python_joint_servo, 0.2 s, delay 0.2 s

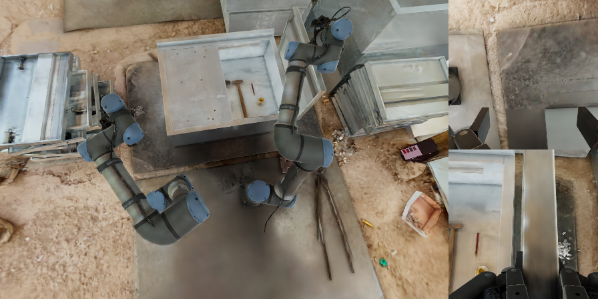R joints -107 -111 -52 -78 98 -21, 679 -588 500, 50 -2 -87, 8 -100 6, 29. L joints -60 -65 -105 -100 95 -60, 323 338 354, -5 7 -100, 100 -2 -5, 86. Camera -110 -13 1374, 30 -9 -95, -11 -99 5
right.servo_j([-1.863, -1.930, -0.914, -1.358, 1.708, -0.366])
right.gripper.move(0.029)
left.servo_j([-1.046, -1.139, -1.836, -1.742, 1.659, -1.040])
left.gripper.move(0.086)

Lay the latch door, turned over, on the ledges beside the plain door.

right.servo_j([-1.751, -1.817, -1.089, -1.242, 1.581, -0.320])
right.gripper.move(0.000)
